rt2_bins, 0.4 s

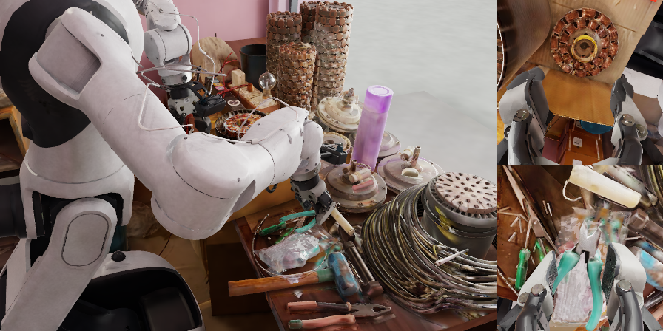R 422 -304 85, 35 4 -94, 34 -94 9, 46. L 233 22 160, 11 -22 -97, -95 -32 -4, 61. Camera -19 -911 720, 33 75 -57, 91 -41 -1

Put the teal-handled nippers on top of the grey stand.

0 126 134 137 130 129 136 252 132 138 129 128 128 131 125
